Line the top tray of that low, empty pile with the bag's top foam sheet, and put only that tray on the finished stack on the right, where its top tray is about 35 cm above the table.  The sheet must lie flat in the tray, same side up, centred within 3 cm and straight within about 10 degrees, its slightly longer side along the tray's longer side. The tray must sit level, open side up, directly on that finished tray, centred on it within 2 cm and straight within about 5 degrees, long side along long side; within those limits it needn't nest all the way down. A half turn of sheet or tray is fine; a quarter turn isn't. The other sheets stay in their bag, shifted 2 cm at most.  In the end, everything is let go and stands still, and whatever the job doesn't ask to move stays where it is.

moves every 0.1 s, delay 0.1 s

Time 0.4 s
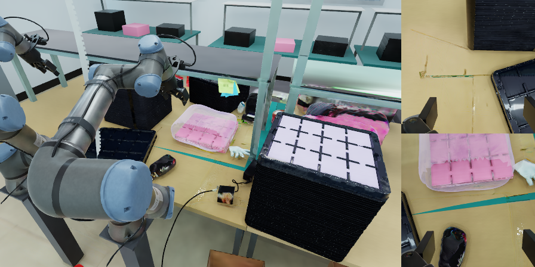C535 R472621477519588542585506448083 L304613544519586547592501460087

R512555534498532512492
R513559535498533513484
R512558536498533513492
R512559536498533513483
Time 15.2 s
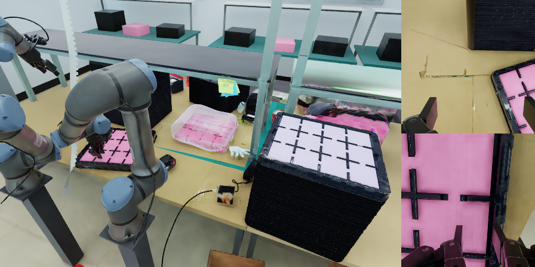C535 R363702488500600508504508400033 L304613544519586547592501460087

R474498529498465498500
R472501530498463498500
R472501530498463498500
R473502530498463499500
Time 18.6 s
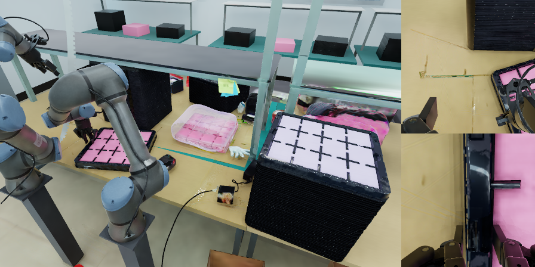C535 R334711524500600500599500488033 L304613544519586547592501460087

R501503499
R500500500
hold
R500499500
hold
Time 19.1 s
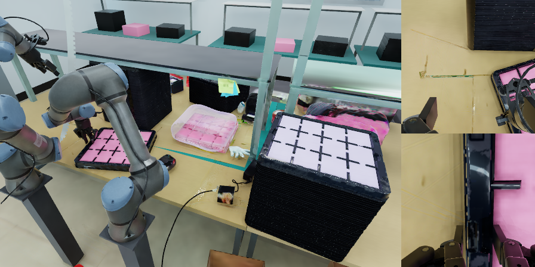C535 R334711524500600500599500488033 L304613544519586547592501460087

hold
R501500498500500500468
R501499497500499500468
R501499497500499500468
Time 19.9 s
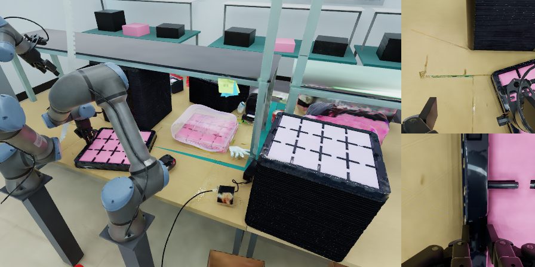C535 R334711523500600500599500489020 L304613544519586547592501460087

R500485499
R501471498
R503463497
R508461493
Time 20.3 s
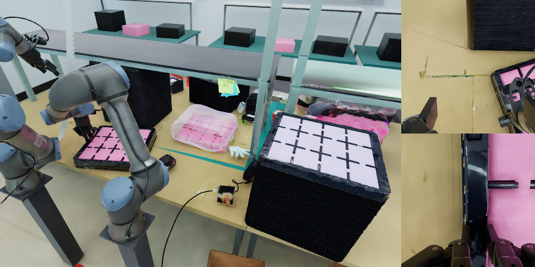C535 R334705523500600500599500489020 L304613544519586547592501460087

R512465491
R512475491
R509483494
R505493497
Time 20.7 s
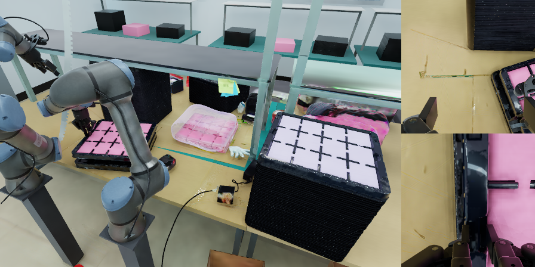C535 R338693520500600500599500489020 L304613544519586547592501460087

R502496499
hold
hold
hold
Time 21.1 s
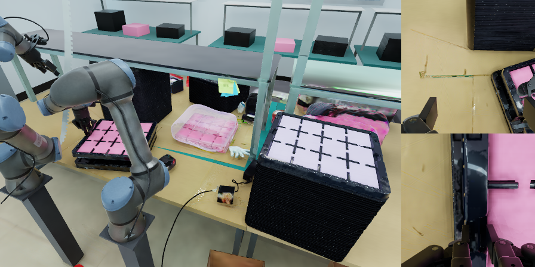C535 R339692520500600500599500489020 L304613544519586547592501460087

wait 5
R508494498
R515487496500502500490
R529475493500503500490
R538468492500504500490
R548459490500505500490
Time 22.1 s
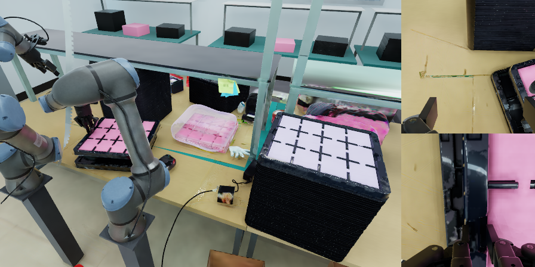C535 R345686518500600500599500487020 L304613544519586547592501460087

R552456489500505500490
R555454487500506500490
R555455487500505500490
R555456485500505499490
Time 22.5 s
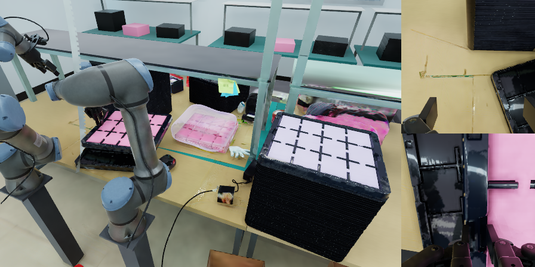C535 R364669513500600500598500480020 L304613544519586547592501460087

R555456485500505499490
R556457483500505500490
R556458483500505500490
R557458481500505500490
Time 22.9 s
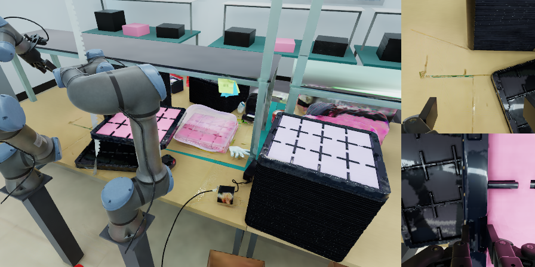C535 R385653507500600500596500474020 L304613544519586547592501460087

R557459480500505500490
R557460479500505500490
R557461478500504500490
R556461478500504500490
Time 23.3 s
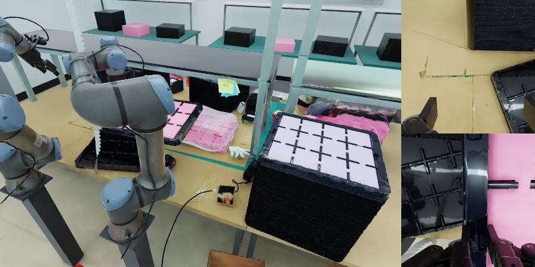C535 R408636498500600500594500467020 L304613544519586547592501460087

R557461478501504500490
R557461478501505500490
R557462478500505500490
R558463477500504500490
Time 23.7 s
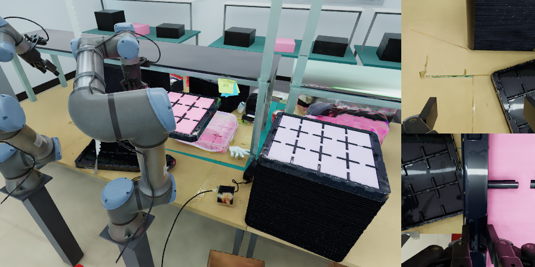C535 R427624490500600500593500462020 L304613544519586547592501460087

R559465477500504500490
R561469476500504500490
R562473476500504500490
R564480474
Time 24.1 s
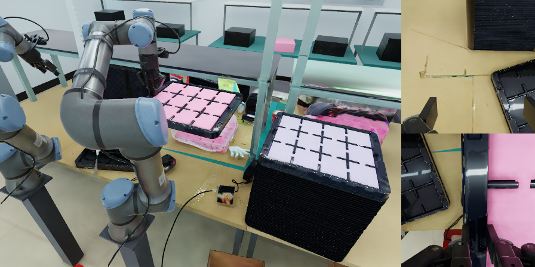C535 R449611481500600500590500457020 L304613544519586547592501460087

R565484474500502500490
R566490473
R566493473
R567498472
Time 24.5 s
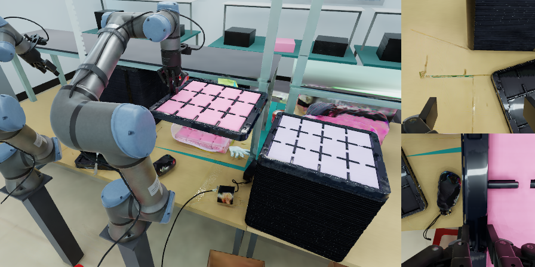C535 R476605469500600500589500455020 L304613544519586547592501460087

R567501473
R567503473
R567503473
R567502473
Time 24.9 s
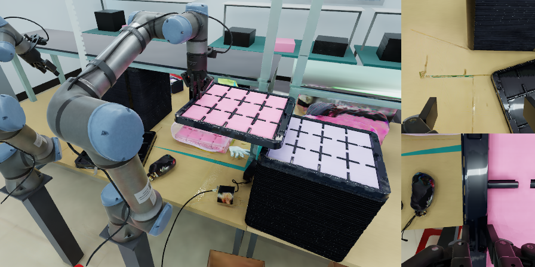C535 R497605460500600500589500455020 L304613544519586547592501460087

R568502473
R568503473
R568504473
R567504473
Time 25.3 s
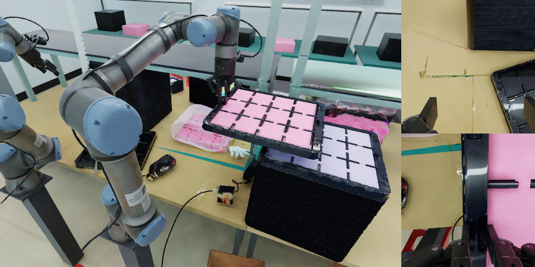C535 R525606448500600500589500455020 L304613544519586547592501460087

R568503472
R568504472
R568506473
R560509476
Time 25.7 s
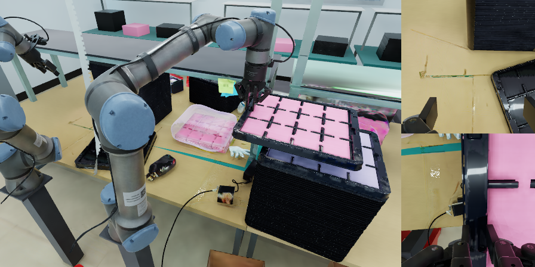C535 R547607439500600500589500455020 L304613544519586547592501460087

R553512479
R536511485
R526509490
R512504496
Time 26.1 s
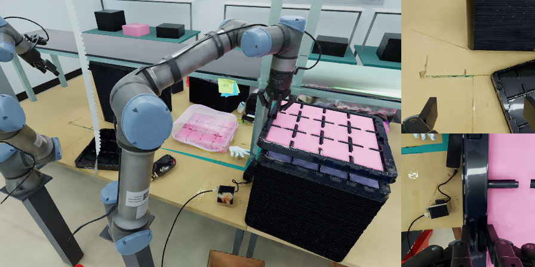C535 R564611431500600500589500455020 L304613544519586547592501460087

R506502499
hold
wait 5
R502511502
R503520503499501501490
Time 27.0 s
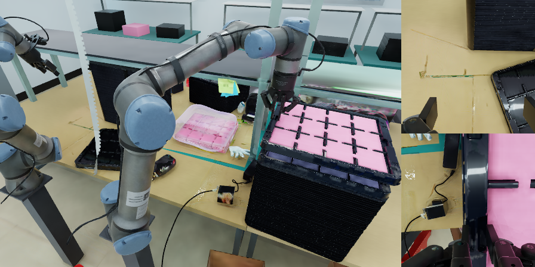C535 R566612430500600500589500455020 L304613544519586547592501460087

R502528502
R501527501
R500522500
R500513500
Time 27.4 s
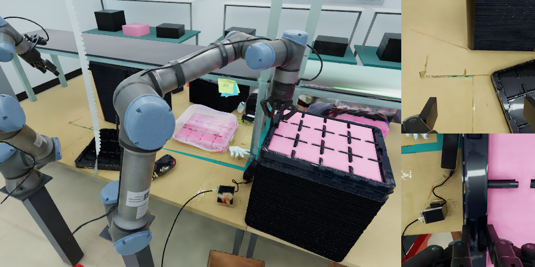C535 R567621431499600499589501454020 L304613544519586547592501460087

R500508500
R500508500
R499504499
hold
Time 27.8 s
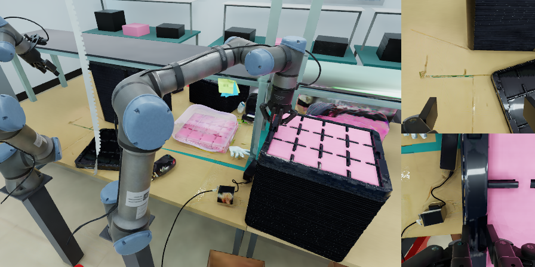C535 R567625431499600499589500454020 L304613544519586547592501460087

hold
hold
hold
R500500499500500500514
R500500500500500500510
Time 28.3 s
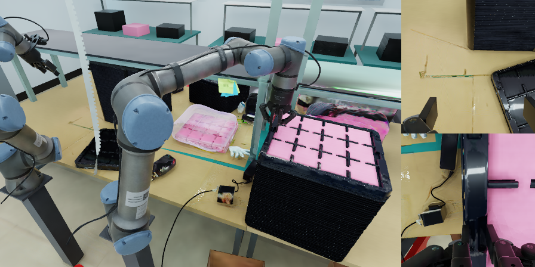C535 R567625431499600499589500454020 L304613544519586547592501460087

R500500500500500500510
hold
hold
hold
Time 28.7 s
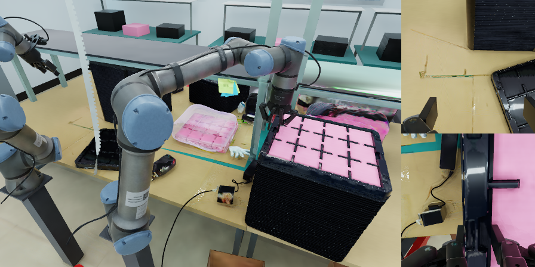C535 R567625431499600499589500454029 L304613544519586547592501460087

hold
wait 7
R500492500
R500483500
R494469501500500500506
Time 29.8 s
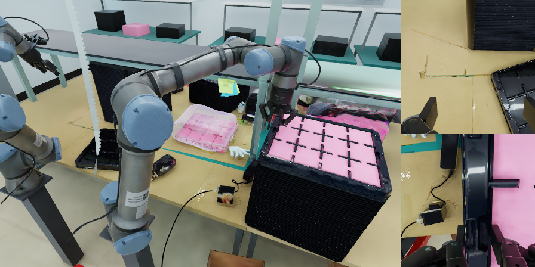C535 R567623431499600499589500454029 L304613544519586547592501460087

R488462502500500500506
R481460503500500500513
R479461503500500499508
R482471502500500499510
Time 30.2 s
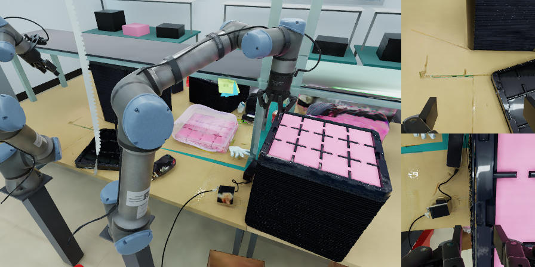C535 R562611432499600499589501454039 L304613544519586547592501460087

R488479502
R495491500
R498495500
hold
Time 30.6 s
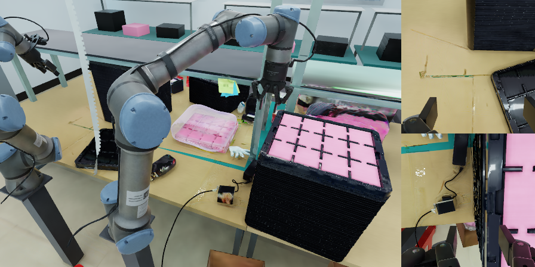C535 R558604432500600499589500454046 L304613544519586547592501460087

hold
hold
hold
hold
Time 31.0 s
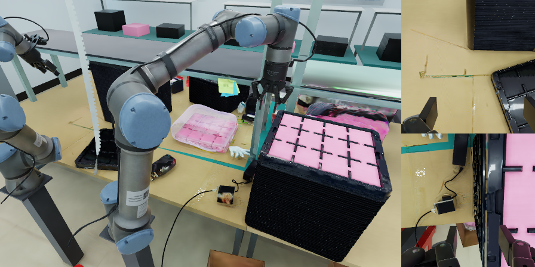C535 R558604432500600499589500454046 L304613544519586547592501460087

hold
hold
hold
hold
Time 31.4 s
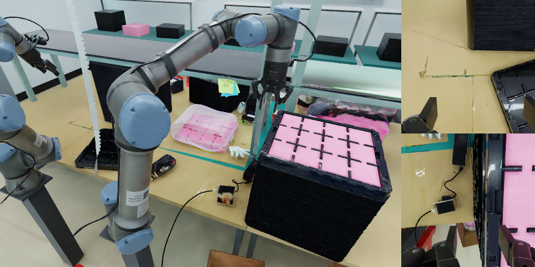C535 R558604432500600499589500454046 L304613544519586547592501460087

hold
hold
hold
hold
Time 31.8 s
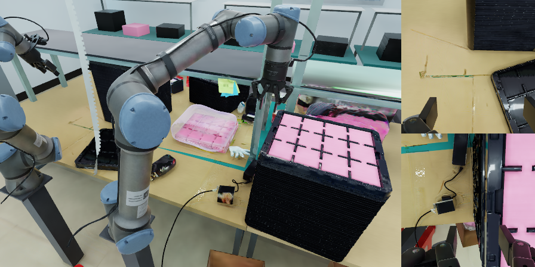C535 R558604432500600499589500454046 L304613544519586547592501460087

done
